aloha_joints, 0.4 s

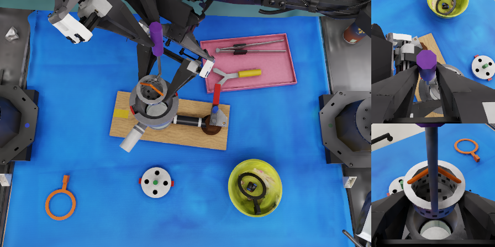R joints -25 26 -7 70 80 -105, 33 51 220, -80 46 -38, 50 87 -1, 45. L joints 25 -6 -3 -39 73 56, 60 46 360, -38 -61 -69, -87 49 4, 16. Camera -129 7 668, 21 -3 -98, 1 -100 3
[0.435, -0.098, -0.057, -0.679, 1.267, 0.982, 0.23, -0.439, 0.456, -0.124, 1.228, 1.403, -1.840, 0.67]

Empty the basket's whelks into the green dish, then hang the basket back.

[0.419, -0.134, -0.021, -0.678, 1.254, 0.977, 0.00, -0.439, 0.456, -0.124, 1.228, 1.403, -1.840, 0.00]
